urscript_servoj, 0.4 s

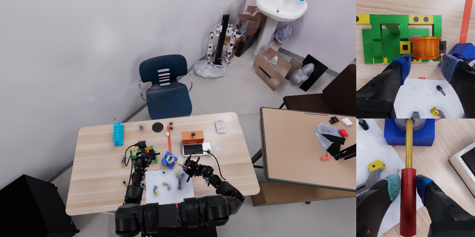R joints 13 37 -46 75 22 25 -12, 283 -85 56, 41 59 -70, 83 -56 1, 18. L joints -18 -12 16 91 -17 22 72, 366 128 147, 51 -6 -86, 7 -99 12, 36. Camera -42 -37 1251, 50 -3 -87, -11 -99 -2
servoj([0.2249, 0.6449, -0.8034, 1.3046, 0.3870, 0.4328, -0.2150]) # right
rq_move(207) # right
servoj([-0.3152, -0.2138, 0.2715, 1.5803, -0.3008, 0.3813, 1.2558]) # left
rq_move(159) # left

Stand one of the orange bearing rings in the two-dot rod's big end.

servoj([0.2380, 0.6888, -0.7927, 1.2245, 0.3945, 0.4964, -0.1836]) # right
rq_move(255) # right
servoj([-0.3156, -0.2243, 0.2816, 1.5795, -0.3113, 0.3847, 1.2507]) # left
rq_move(255) # left
